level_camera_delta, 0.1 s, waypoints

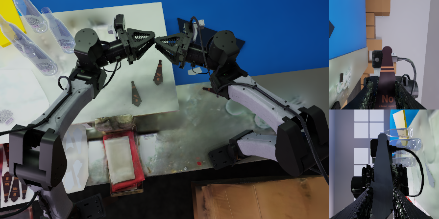R -3 570 377, -95 1 33, 1 100 -2, 26. L -27 573 398, 91 0 41, 0 -100 0, 28. Camera 851, 2 96 29, 100 -2 0

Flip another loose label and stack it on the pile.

R500501501500500501495 L500499500500500500491
